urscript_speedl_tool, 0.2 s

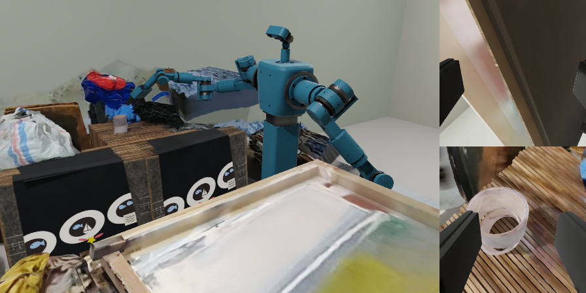R -587 602 2485, -72 69 12, 29 14 95, 46. L 483 756 1208, -49 -70 -52, -33 70 -63, 72. Camera 1394, 0 34 94, 100 0 0

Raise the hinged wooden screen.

speedl(in_tool([0.000, 0.000, 0.000, 0.00, 0.00, 0.00]), a=5) # right
rq_move(88) # right
speedl(in_tool([-0.005, 0.002, 0.008, 0.01, 0.01, -0.01]), a=5) # left
rq_move(19) # left
